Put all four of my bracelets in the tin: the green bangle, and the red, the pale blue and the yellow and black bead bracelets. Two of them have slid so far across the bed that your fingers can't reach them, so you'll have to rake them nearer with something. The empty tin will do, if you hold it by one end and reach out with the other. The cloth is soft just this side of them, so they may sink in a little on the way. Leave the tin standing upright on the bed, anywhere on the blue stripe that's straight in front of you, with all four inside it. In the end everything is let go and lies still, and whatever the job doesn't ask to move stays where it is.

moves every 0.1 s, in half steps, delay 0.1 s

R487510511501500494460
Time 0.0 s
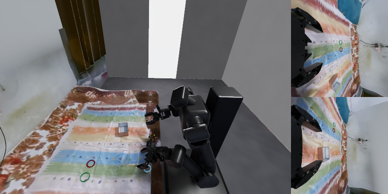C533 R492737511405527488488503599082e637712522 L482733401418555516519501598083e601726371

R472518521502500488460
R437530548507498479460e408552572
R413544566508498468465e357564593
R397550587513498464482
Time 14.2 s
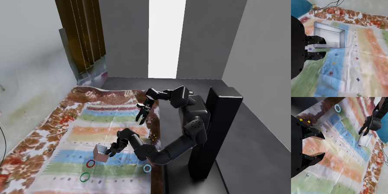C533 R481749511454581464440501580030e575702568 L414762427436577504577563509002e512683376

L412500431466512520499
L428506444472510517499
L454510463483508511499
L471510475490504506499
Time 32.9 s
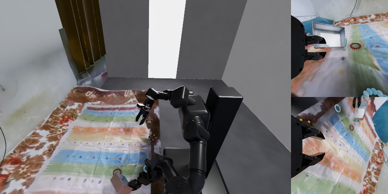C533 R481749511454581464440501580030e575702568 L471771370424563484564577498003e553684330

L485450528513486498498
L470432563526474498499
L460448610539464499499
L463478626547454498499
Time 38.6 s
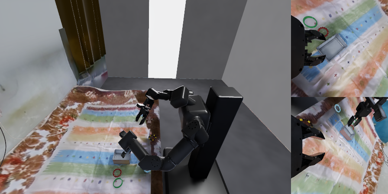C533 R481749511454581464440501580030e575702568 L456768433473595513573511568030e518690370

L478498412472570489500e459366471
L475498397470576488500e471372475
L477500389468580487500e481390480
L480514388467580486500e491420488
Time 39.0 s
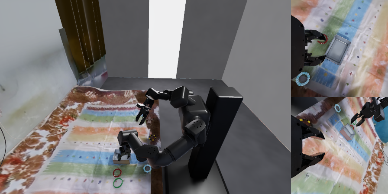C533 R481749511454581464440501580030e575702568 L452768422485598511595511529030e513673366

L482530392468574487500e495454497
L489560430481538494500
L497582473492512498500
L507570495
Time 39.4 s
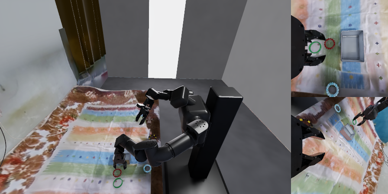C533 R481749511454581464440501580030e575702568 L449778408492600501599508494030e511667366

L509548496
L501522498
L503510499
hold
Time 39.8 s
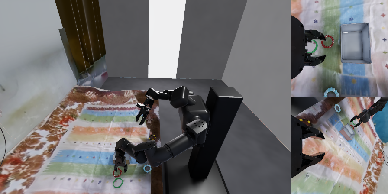C533 R481749511454581464440501580030e575702568 L450783408493600500600507494030e511672369

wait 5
L499506502
L498510504
L498514504
L498510504
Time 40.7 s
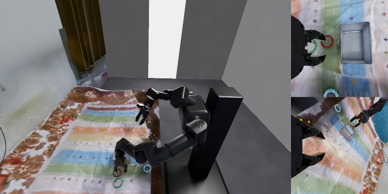C533 R481749511454581464440501580030e575702568 L450785408493600500600507494030e511673370

L498508504
L495510504
L495512504
L498508504
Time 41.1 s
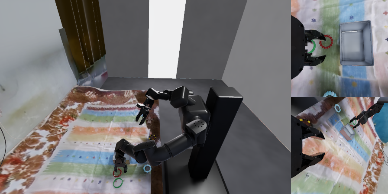C533 R481749511454581464440501580030e575702568 L449787408493600500600507494030e511674371

L498508504
L497510505
L498510504
L498508504
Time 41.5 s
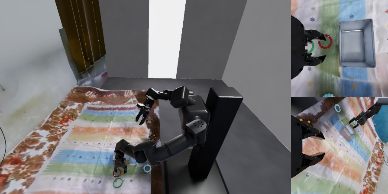C533 R481749511454581464440501580030e575702568 L449789409493600500600507494030e511675373

L499506502
L500506504
L498506504
L498506504
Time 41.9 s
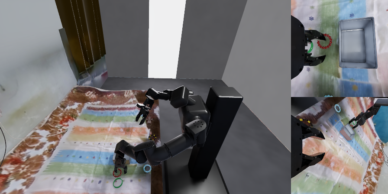C533 R481749511454581464440501580030e575702568 L449791409493600500600507494030e511677373

L499506502
L501506503
L499506502
L498504504
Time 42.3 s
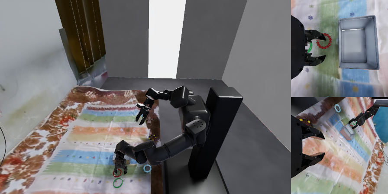C533 R481749511454581464440501580030e575702568 L449792409493600500600507494030e511677374

L501506503
L502508501
L500500500
hold
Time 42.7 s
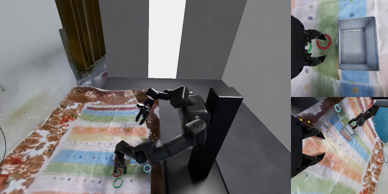C533 R481749511454581464440501580030e575702568 L448792409493600500600507494031e511678374

hold
hold
L500500500500500500470
L500502500500500500470
L498500499500500500478
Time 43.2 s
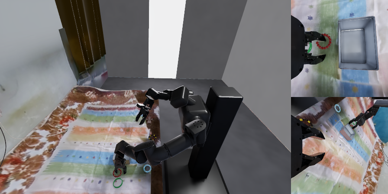C533 R481749511454581464440501580030e575702568 L448792409493600500600507494009e511677374

L501500498500500500492
L503484499500500500492
L501466498500500500492
L496424500
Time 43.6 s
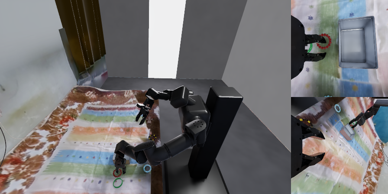C533 R481749511454581464440501580030e575702568 L449789409494600500600506493009e511674372

L493394501
L491392534504498502492
L492404564505498498492
L498446602510500494492
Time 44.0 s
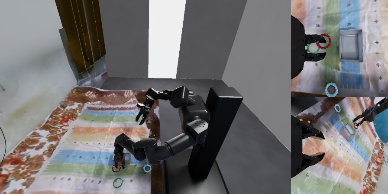C533 R481749511454581464440501580030e575702568 L450771414495600502600505495009e510667372

L495478621512500495492
L503500611510498494492
L503502593508498493492e491530561
L500500562506498494492e497526542
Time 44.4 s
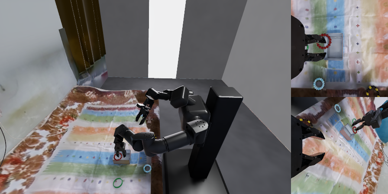C533 R481749511454581464440501580030e575702568 L449768435499600508600501495009e507667382

L500502541
L499500518
L500498509
hold
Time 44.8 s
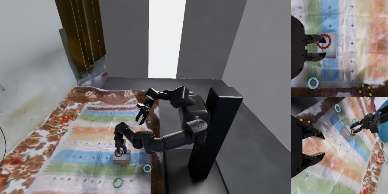C533 R481749511454581464440501580030e575702568 L450768440501600509600500495009e507670387

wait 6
L500516500
L499530502
L501554503502498501492
L500570504
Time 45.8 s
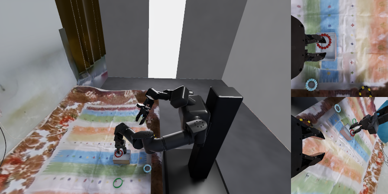C533 R481749511454581464440501580030e575702568 L448773441499599510600501497009e507673389

L504570502
L503562504501498498492
L500542500
L503528499
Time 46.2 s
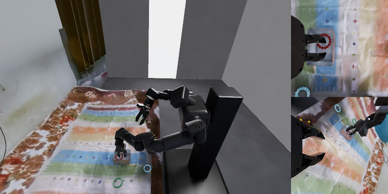C533 R481749511454581464440501580030e575702568 L449785442500599511600500498009e508680393

L500512500
L500506500
hold
hold
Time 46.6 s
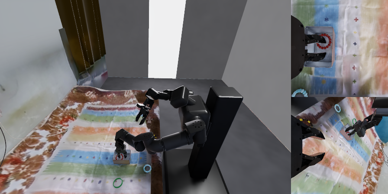C533 R481749511454581464440501580030e575702568 L448786442500599511600500498009e509681394

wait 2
L501500498500500500514
L501496498500500500509
L501478498500500500507
L498458499
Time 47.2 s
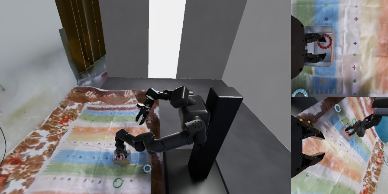C533 R481749511454581464440501580030e575702568 L449786442500599511600500498016e508679392

L493418487
L492386477498500504500
L476420427495502509500
L473470387494504511500e514482409
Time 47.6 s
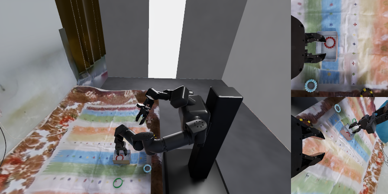C533 R481749511454581464440501580030e575702568 L448769436498599510600502496017e508672383

L477508352490500510500e524502406
L481514361491500509500
L481518364491502509500
L479520360490502510500
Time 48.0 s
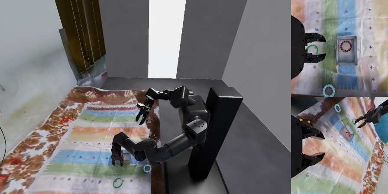C533 R481749511454581464440501580030e575702568 L443772407491600503599509495017e512670367

L482528383492502510500
L488536406494502506500
L495538447
L500534475
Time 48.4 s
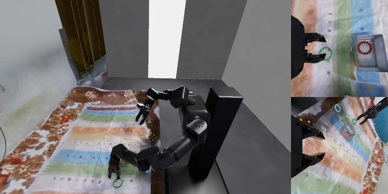C533 R481749511454581464440501580030e575702568 L440778387487599499599513493017e516671360

L499518497
L500506500
Le505508496
Le505508496
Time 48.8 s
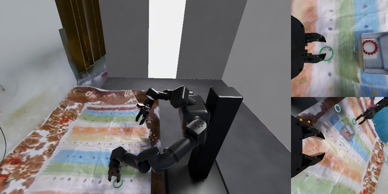C533 R481749511454581464440501580030e575702568 L440780387487599498599513493017e516673360

hold
hold
L497502501499500502513
L495508502499498502513
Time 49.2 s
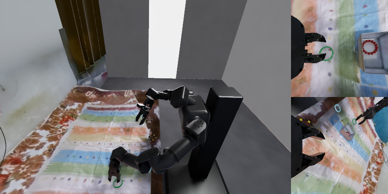C533 R481749511454581464440501580030e575702568 L440781387486599498599514493020e516674360

L495512504502498501510
L498510504502500501505
L496510503
L496512503
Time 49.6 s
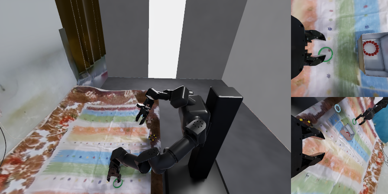C533 R481749511454581464440501580030e575702568 L439783387486599499599514494030e516676361

L495514504
L496510503
L496510503
L496512503
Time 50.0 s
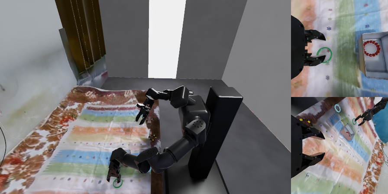C533 R481749511454581464440501580030e575702568 L438785388486599499599514494030e515677362

L498508504
L501506503
L500506500
L499508502
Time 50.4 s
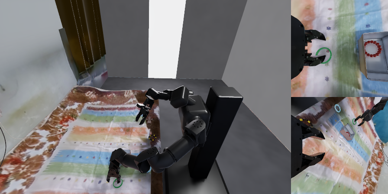C533 R481749511454581464440501580030e575702568 L438786388486599499599514494030e515678363

L499508502
L501508503
L502508501
L499508502
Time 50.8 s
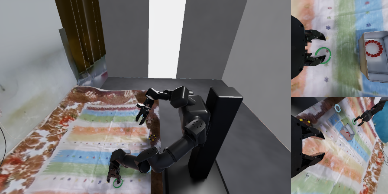C533 R481749511454581464440501580030e575702568 L438788388486599499599514494030e515679364

L499508502
L499508502
L502508501
L500500500
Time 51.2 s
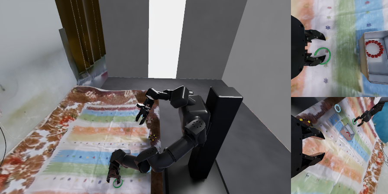C533 R481749511454581464440501580030e575702568 L437788388485599499599515494030e515679365

hold
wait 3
L500502500500500500470
L499502502500500500470
L499502502500500500479
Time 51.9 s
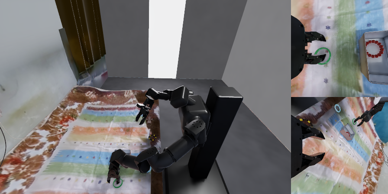C533 R481749511454581464440501580030e575702568 L437788388485599499599515494009e515679365

L500502500500500500492
L502484501500500500493
L502464501500500500492
L496420507
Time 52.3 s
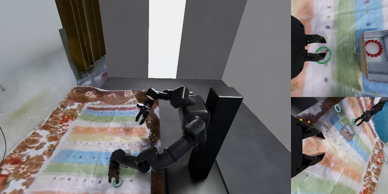C533 R481749511454581464440501580030e575702568 L438786388486599499599514493009e515677363

L495388513501500503493
L498400561506500506492
L506428601510500508493
L516466632512502507492
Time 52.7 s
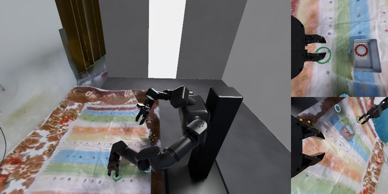C533 R481749511454581464440501580030e575702568 L440768399484599502599516495009e515671361

L514488636512500507493e486524538
L520500637512500507493e486536547
L522504638512500507492
L521502619511500504492
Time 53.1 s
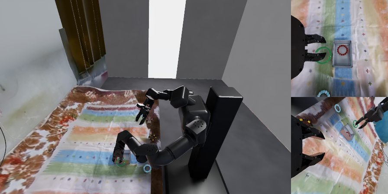C533 R481749511454581464440501580030e575702568 L442767426478597509597522497009e512674368

L517500601510500503492
L510500565505500503493
L508500543
L502500517
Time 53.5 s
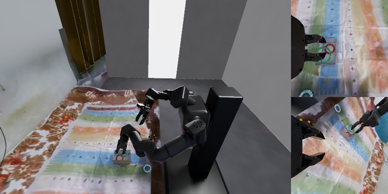C533 R481749511454581464440501580030e575702568 L445767441476596514597524497009e510677375

L499500506
hold
hold
hold
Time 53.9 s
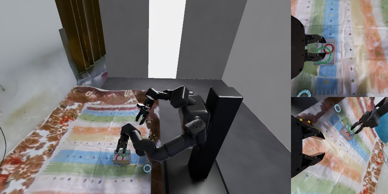C533 R481749511454581464440501580030e575702568 L445767441476596514597524497009e510678377

hold
L499512502
L499526502502498501492
L499548502
L499562502
L502562501501498498492
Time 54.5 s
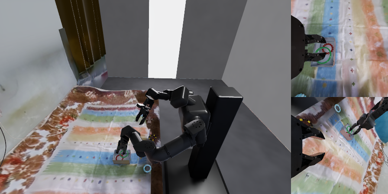C533 R481749511454581464440501580030e575702568 L444775442475596515597525499009e511682378

L503556499
L500538500
L500524500
L499512497
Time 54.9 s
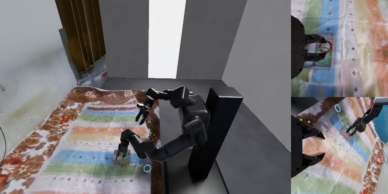C533 R481749511454581464440501580030e575702568 L444783442476596515597524500009e512686381

L501506498
hold
hold
L499500497500500500514
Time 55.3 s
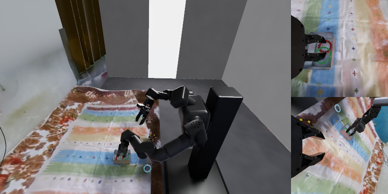C533 R481749511454581464440501580030e575702568 L444784442476596515597524500009e512686381

L499498497500500500509
L501480498500500500507
L503464499
L510430494498500499500
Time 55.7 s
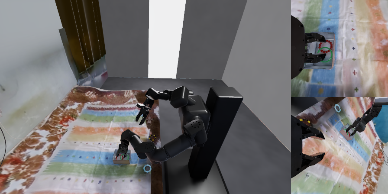C533 R481749511454581464440501580030e575702568 L445781442476596515597524499017e512684379

L520404488
L552426472496502495500
L587464454494502490500
L611496445492502486500
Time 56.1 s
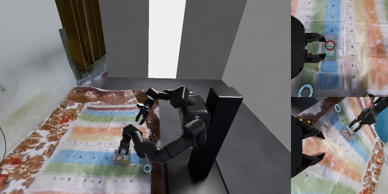C533 R481749511454581464440501580030e575702568 L456768436481597511598519498017e513678370

L609502444492502486500
L611504445492504486500
L612506443490504485500
L612510446490502485500
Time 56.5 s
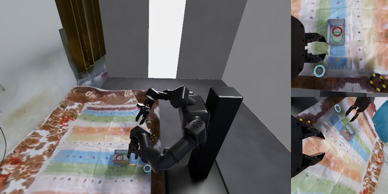C533 R481749511454581464440501580030e575702568 L479769425491599505599510495017e517677359

L610514446492502486500
L594524454493502487500
L576534462494502490500
L547534478497500494500
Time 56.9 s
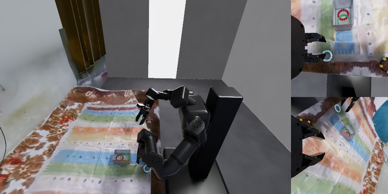C533 R481749511454581464440501580030e575702568 L497773415498600500600502494017e522679353

L522530489
L506516497
L504506497e496494503
Le494492503
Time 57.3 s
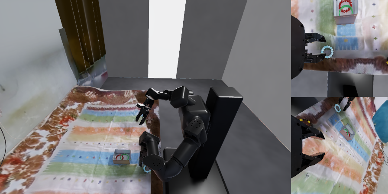C533 R481749511454581464440501580030e575702568 L500777414500600500600500494017e523681352

hold
hold
hold
hold
L496504503500502500514
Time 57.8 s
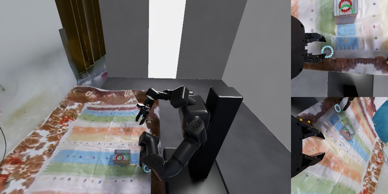C533 R481749511454581464440501580030e575702568 L500777414500600500600500494017e523680352

L495510502500502500514
L495512502499500502510
L497508501
L499510502
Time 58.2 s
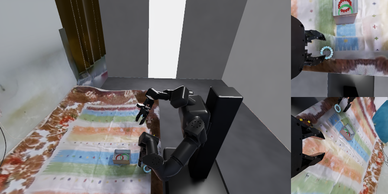C533 R481749511454581464440501580030e575702568 L499779415500600499600500494029e522680353

L495510502e491490509
L494512503e490490510
L496508500
L496508500
